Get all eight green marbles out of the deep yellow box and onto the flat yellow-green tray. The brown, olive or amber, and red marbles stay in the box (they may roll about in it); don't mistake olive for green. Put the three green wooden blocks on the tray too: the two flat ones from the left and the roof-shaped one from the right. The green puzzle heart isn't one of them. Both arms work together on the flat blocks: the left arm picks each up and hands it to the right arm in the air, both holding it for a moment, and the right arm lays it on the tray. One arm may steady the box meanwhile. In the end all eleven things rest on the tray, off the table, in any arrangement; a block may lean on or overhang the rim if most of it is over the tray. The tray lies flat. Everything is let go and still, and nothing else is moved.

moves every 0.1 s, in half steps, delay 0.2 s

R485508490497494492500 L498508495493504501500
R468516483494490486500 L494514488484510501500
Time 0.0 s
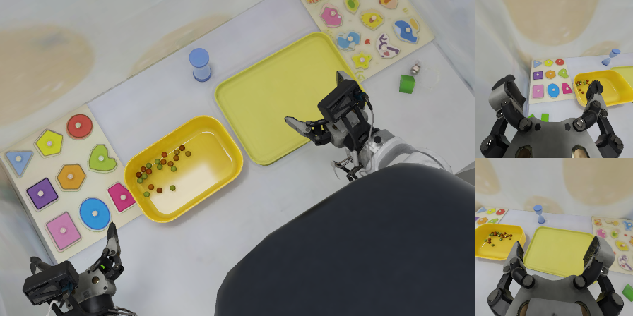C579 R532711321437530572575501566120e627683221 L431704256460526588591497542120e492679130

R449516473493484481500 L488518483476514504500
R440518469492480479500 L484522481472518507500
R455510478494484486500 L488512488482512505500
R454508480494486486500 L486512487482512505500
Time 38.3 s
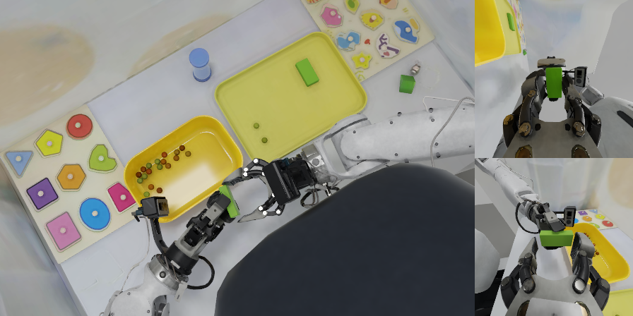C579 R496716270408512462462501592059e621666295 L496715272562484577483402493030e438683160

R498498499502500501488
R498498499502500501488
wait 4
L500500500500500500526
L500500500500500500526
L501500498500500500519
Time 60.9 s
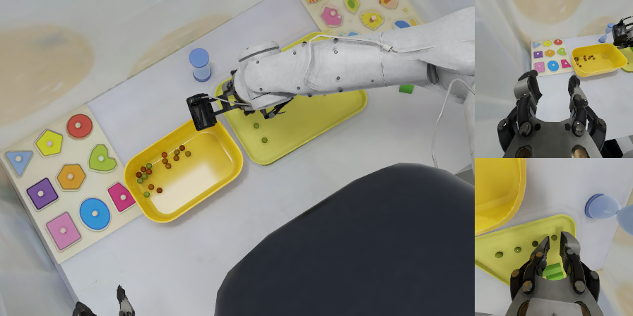C579 R500751332479596517468477592020e582654314 L442710231464533587592500538054e420633139

hold
R499484497495508502500
R497468496491516505500
R486448491489524508500
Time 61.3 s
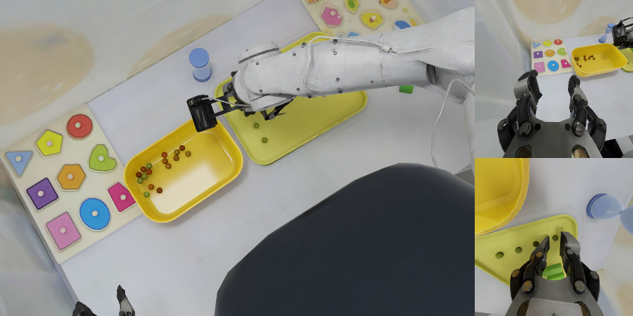C579 R501751331480597516469479593020e583654314 L442710231464533587592500538054e420633139

R478436485487530509500
R465440472484530510500
R459448465485530513500e499510497
R453462455486526511492e489520495
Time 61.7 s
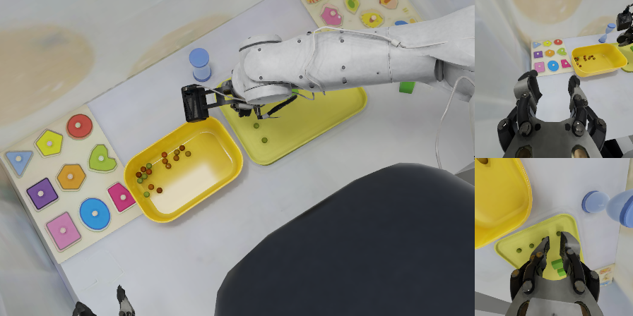C579 R497741327478597510490487599020e584654314 L442710231464533587592500538054e420633139

R450474443485524508492
R457482451488518506495
R457488451490516506500
R454492449490518506500
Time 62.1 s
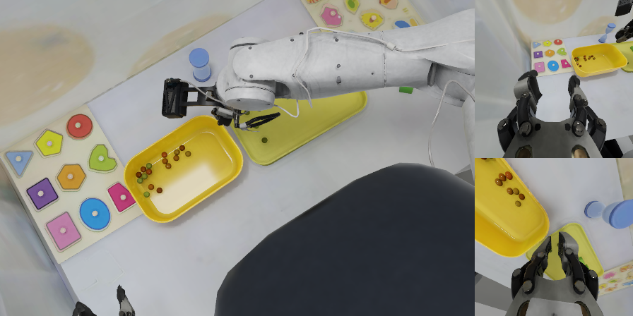C579 R488736318473596506508496600012e581656313 L442710231464533587592500538054e420633139

R449492440488518506500
R469494463493510505500
R468496465493510505500e482524487
R459498456490518506500
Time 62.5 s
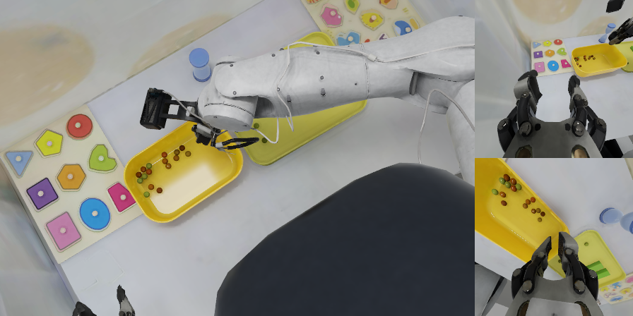C579 R480734309470595504520502598012e575660311 L442710231464533587592500538054e420633139

R450498443488520507500
R452500444488518506500
R449502444488518506500
R448502442488518506500
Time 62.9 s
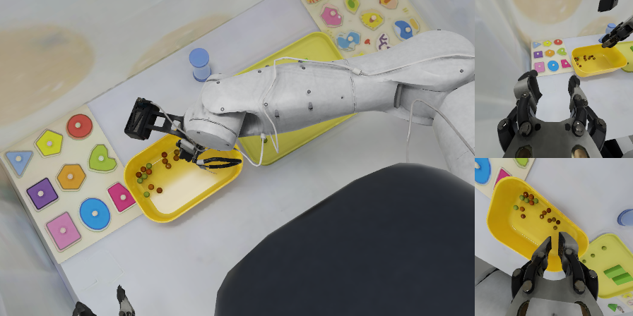C579 R472735300467595502533510594012e570665308 L442710231464533587592500538054e420633139

R470502466494510504500
R470506466493512505500
R460512459488522506500
R458512449487518505500e473544460
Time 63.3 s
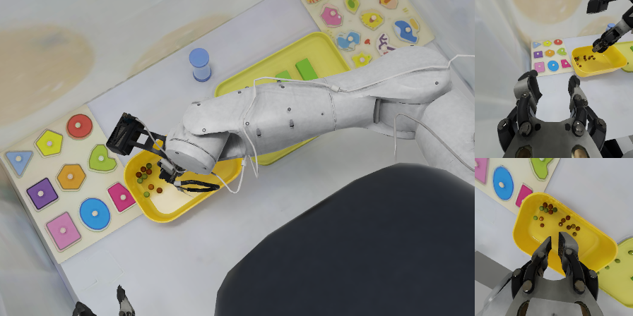C579 R464736292464593501543516589012e563670304 L442710231464533587592500538054e420633139

R464520459488518506500e481546460
R472526466488520506500
R478526472491516505500
R484516481494510504500
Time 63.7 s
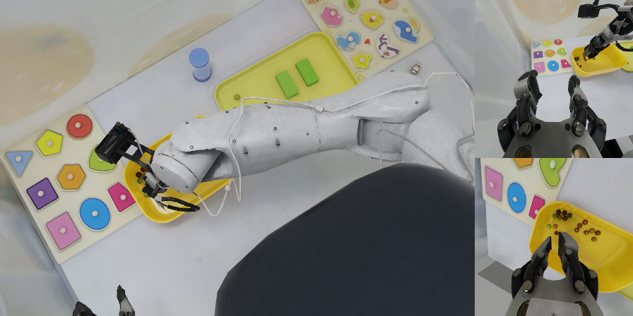C579 R457740283461592499554524581012e559676297 L442710231464533587592500538054e420633139

R490516489495504502500
R494518495
R495516496
R495514496
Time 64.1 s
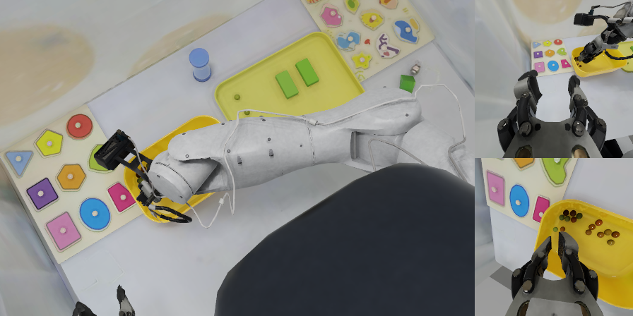C579 R454744280459591498557527578012e558680293 L442710231464533587592500538054e420633139

R495514496e497514483
R497514496e498516481
R496512494
R497508496
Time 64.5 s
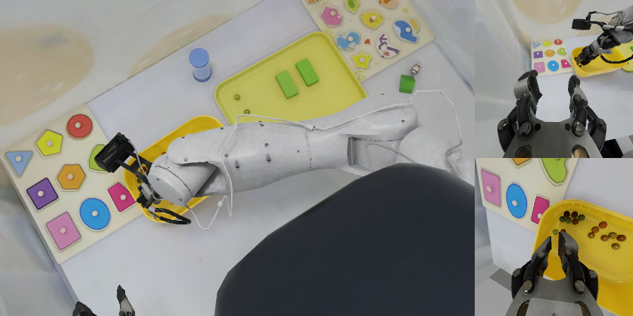C579 R454747279459591498557527578012e557682291 L442710231464533587592500538054e420633139

R497504501
hold
hold
R497498501
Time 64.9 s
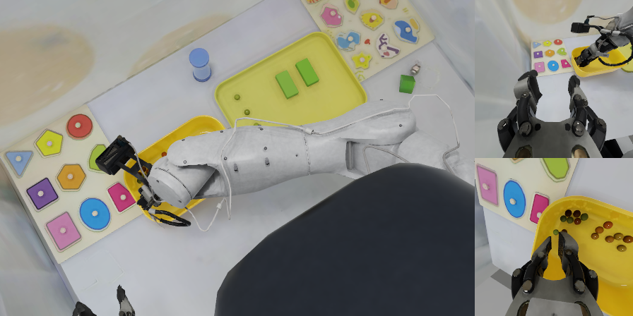C579 R454748279459591497557528578012e557683290 L442710231464533587592500538054e420633139

R497498501
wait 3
R498510499
R499520497
R501522498
R501518498
R501512498
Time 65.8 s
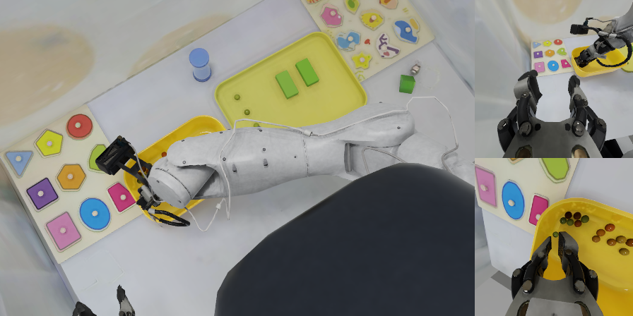C579 R453751279459591497557528577012e557684289 L442710231464533587592500538054e420633139

R501510498
R501506498
R503506499
R501504498500500500494
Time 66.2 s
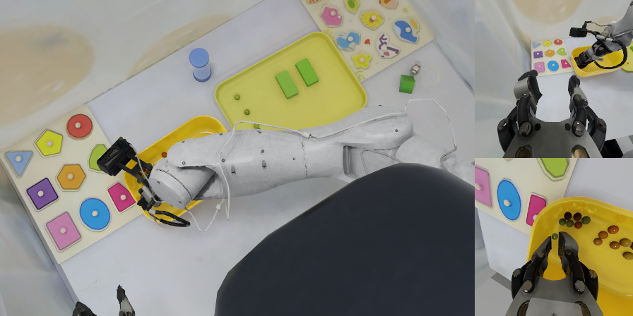C579 R453752279459591497557528577012e556684288 L442710231464533587592500538054e420633139

R503502499501500498494
hold
Re501506494
Re501506494
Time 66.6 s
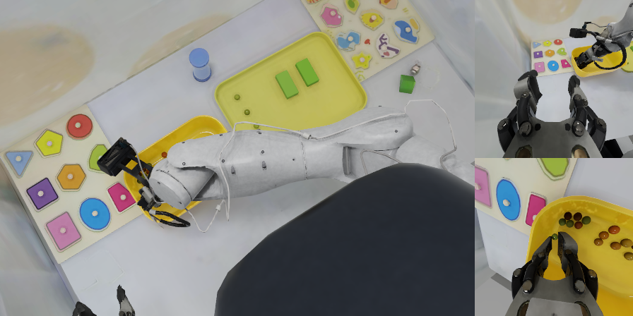C579 R453753279459591498557528577010e556685288 L442710231464533587592500538054e420633139

R503482499
R505462503
R518436518
R531424528
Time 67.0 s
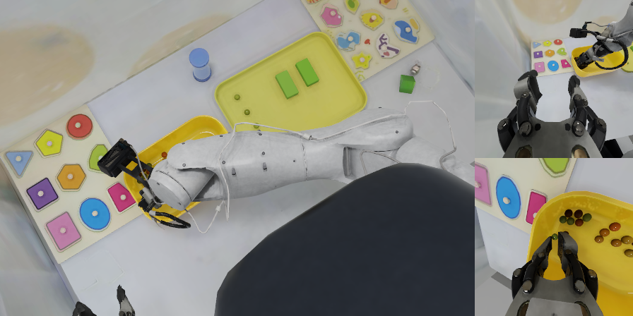C579 R454750278460592497557528577010e558684289 L442710231464533587592500538054e420633139

R544424539
R549430541e557490529
R544446539e549496519
R533456529
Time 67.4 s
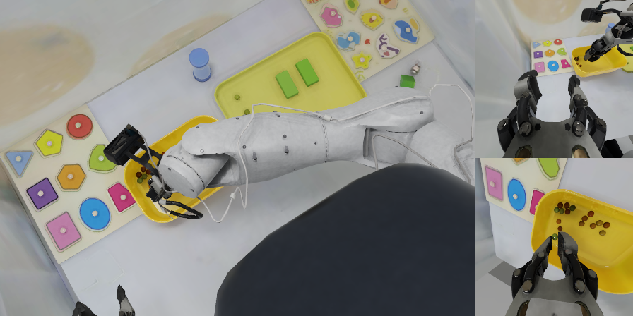C579 R463736284460592497557527578010e565681296 L442710231464533587592500538054e420633139

R517478515
R504488511
R499494506
R497494505
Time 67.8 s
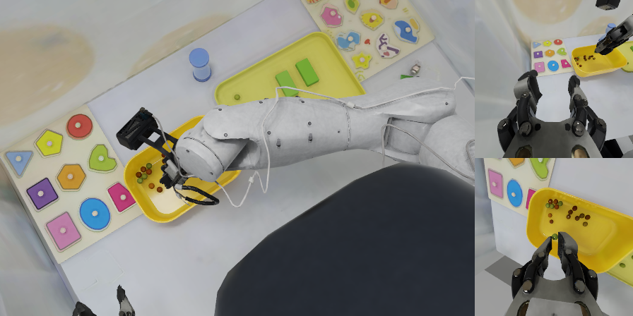C579 R467732287460591497557527577010e570680298 L442710231464533587592500538054e420633139

R499494506
R499494506
R498496504
hold
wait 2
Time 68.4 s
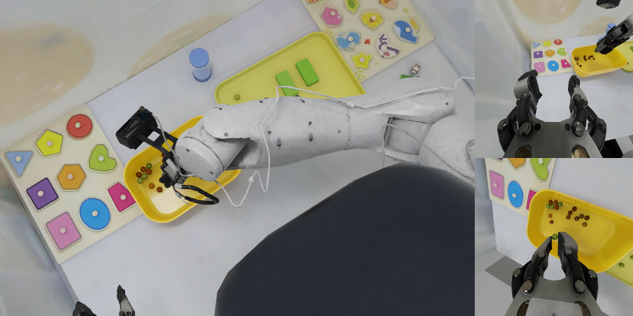C579 R467731287459591498557527577010e570680298 L442710231464533587592500538054e420633139

R523502513502496501490
R544506528503494499490
R560512537504494497490
R563512535504492497490
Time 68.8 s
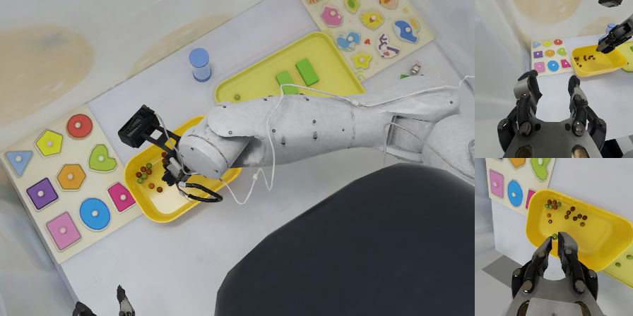C579 R471731290459591498555526579010e574679299 L442710231464533587592500538054e420633139

R565512536504492497490
R565512536504492497490
R565512536504492497490
R564512537504492497490
